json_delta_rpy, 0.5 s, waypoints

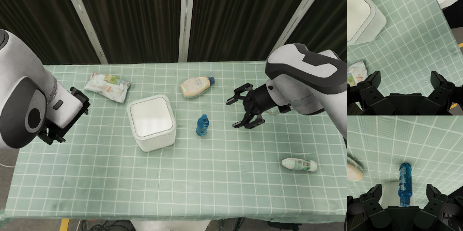R 530 -202 135, -13 64 -76, -98 -20 0, 76. L 420 262 276, -1 0 -100, -87 50 1, 84. Camera 206 -19 874, 39 2 -92, 4 -100 -1

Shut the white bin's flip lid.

{"right": {"position": {"x": -0.3, "y": -1.0, "z": 0.9}, "rotation": {"roll": -0.2, "pitch": 0.2, "yaw": -0.1}, "grip": 0.90}, "left": {"position": {"x": -5.6, "y": 2.2, "z": -0.6}, "rotation": {"roll": 0.4, "pitch": -0.6, "yaw": 0.0}, "grip": 1.00}}
